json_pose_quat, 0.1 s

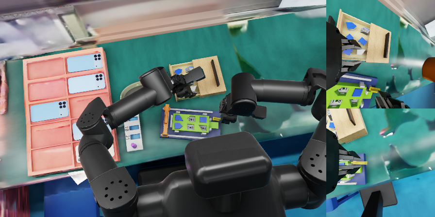R 273 -177 83, -1 1 -100, -96 29 1, 17. L 423 -62 80, 11 -55 -83, -99 -17 -1, 38. Camera 65 122 1175, 25 -4 -97, -14 -99 0
{"right": {"position": [0.273, -0.177, 0.083], "rotation": [0.000, 0.598, -0.802, -0.005], "gripper": 0.017}, "left": {"position": [0.423, -0.062, 0.080], "rotation": [0.182, 0.730, -0.618, 0.227], "gripper": 0.038}}

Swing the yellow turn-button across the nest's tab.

{"right": {"position": [0.274, -0.177, 0.084], "rotation": [-0.001, 0.597, -0.802, -0.004], "gripper": 0.016}, "left": {"position": [0.440, -0.071, 0.069], "rotation": [0.169, 0.729, -0.634, 0.194], "gripper": 0.031}}
